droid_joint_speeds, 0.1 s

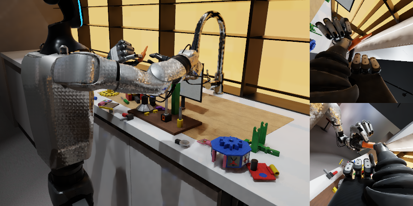R joints -75 -28 32 48 54 58 68, 330 26 230, -41 73 54, -31 -67 68, 23, tips -5 -77 141, -4 -115 143, 3 -82 91, 19 -84 92, 32 -91 85. L joints -22 53 -15 -21 90 -9 40, 303 42 231, 81 -56 -16, -31 -65 70, 14, tips -1 88 136, -1 118 138, 6 89 85, 19 95 84, 32 100 78. Camera -221 -670 378, 60 73 -33, 77 -64 0

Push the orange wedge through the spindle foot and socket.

[0.11, -0.09, -0.12, -0.23, 0.08, 0.04, -0.15, 0.65, 0.000, 0.000, 0.000, 0.000, 0.000, 0.000, 0.000, 0.000, 0.000, 0.000, 0.000, 0.000, 0.000, 0.000, 0.000, 0.00, 0.00, 0.00, 0.00, 0.00, 0.00, 0.00, 1.00, 0.000, 0.000, 0.000, 0.000, 0.000, 0.000, 0.000, 0.000, 0.000, 0.000, 0.000, 0.000, 0.000, 0.000, 0.000]
